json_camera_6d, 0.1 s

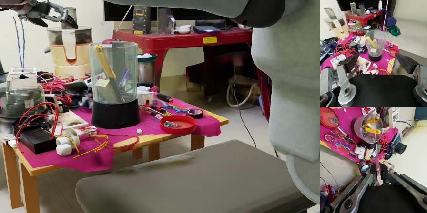R -41 -395 1148, -48 69 55, -86 -48 -15, 9. L -251 -204 948, 42 22 88, 88 14 -45, 101. Camera 398, 0 -96 -29
{"right": {"position": [-0.041, -0.395, 1.148], "rotation": [-0.158, 0.544, -0.824, -0.862, -0.483, -0.154], "gripper": 0.009}, "left": {"position": [-0.251, -0.204, 0.948], "rotation": [0.218, -0.967, 0.134, 0.881, 0.136, -0.452], "gripper": 0.101}}

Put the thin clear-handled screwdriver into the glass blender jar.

{"right": {"position": [-0.055, -0.379, 1.150], "rotation": [-0.096, 0.674, -0.733, -0.878, -0.404, -0.257], "gripper": 0.000}, "left": {"position": [-0.250, -0.204, 0.948], "rotation": [0.218, -0.967, 0.134, 0.881, 0.136, -0.453], "gripper": 0.101}}
